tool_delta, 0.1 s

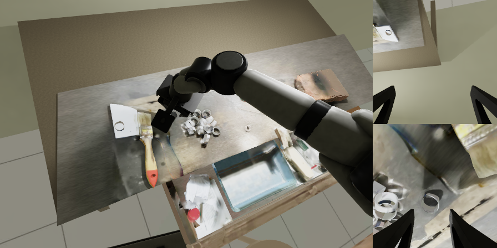R 88 535 307, 2 100 5, -90 -1 44, 39. L -201 243 -12, -14 82 56, -98 -3 -22, 89. Camera 579, 20 88 44, 98 -22 0

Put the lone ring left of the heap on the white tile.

R499497502500501501501 L502498501500500500500
